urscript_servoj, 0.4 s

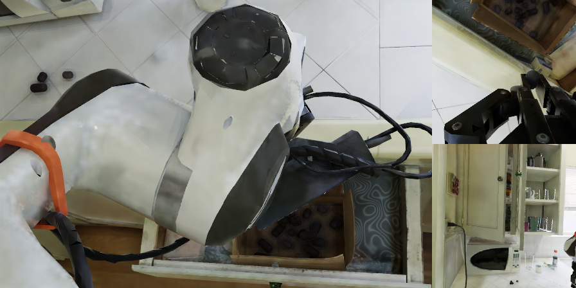R joints -14 0 -24 -140 15 143 -56, 407 -286 60, 12 8 -99, -12 99 6, 15. Camera 174 -311 711, 38 11 -92, -35 -90 -26
servoj([-0.2421, 0.0073, -0.4118, -2.4349, 0.2597, 2.4994, -0.9800])
rq_move(211)

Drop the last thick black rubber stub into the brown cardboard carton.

servoj([-0.2809, 0.1662, -0.4234, -2.5717, 0.2061, 2.7362, -0.8688])
rq_move(255)
